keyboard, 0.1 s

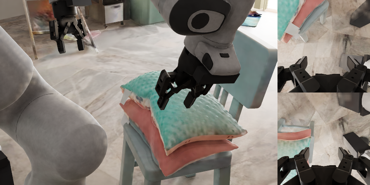R 85 408 759, -31 92 23, -88 -18 -44, 63. L -217 422 1148, 16 93 -32, -52 -20 -83, 85. Camera 683, 0 45 89, 100 0 0

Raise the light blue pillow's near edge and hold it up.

R> a1 f7 w1 i2 e3 j3 L> d3 f8 w4 k3 q3 l1
